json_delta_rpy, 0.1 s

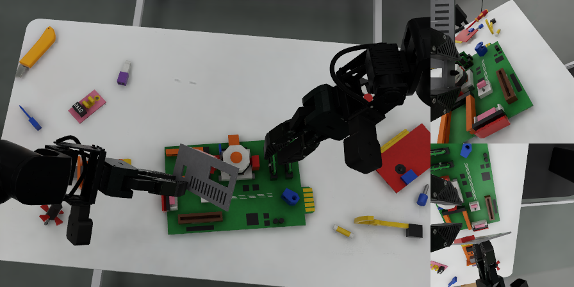R 410 -42 260, -30 53 -79, 8 84 53, 25. L 364 143 129, 13 -76 -63, 39 63 -67, 38. Camera 128 38 1158, 31 3 -95, 10 -99 0

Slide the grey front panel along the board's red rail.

{"right": {"grip": 0.26}, "left": {"position": {"x": 2.3, "y": -10.9, "z": 1.1}, "rotation": {"roll": -0.9, "pitch": -1.4, "yaw": -3.0}, "grip": 0.25}}
